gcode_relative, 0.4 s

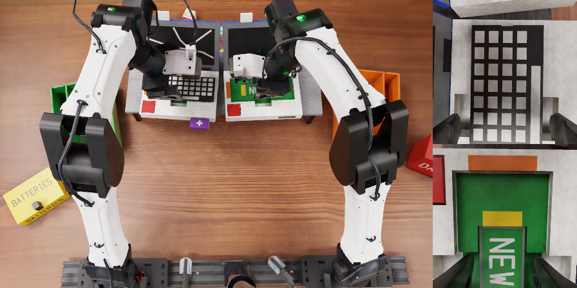R 419 -68 115, -1 32 -95, 100 3 0, 45. L 423 122 143, -1 -45 -89, -100 8 -3, 72. Camera 24 27 902, 31 1 -95, -2 -100 -2

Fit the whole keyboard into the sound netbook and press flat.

T1 G91 G1 X0.3 Y1.0 Z9.8 A0.5 B-1.2 C0.0 S44.3
T2 G91 G1 X0.0 Y0.0 Z0.0 A0.0 B0.0 C0.0 S72.3
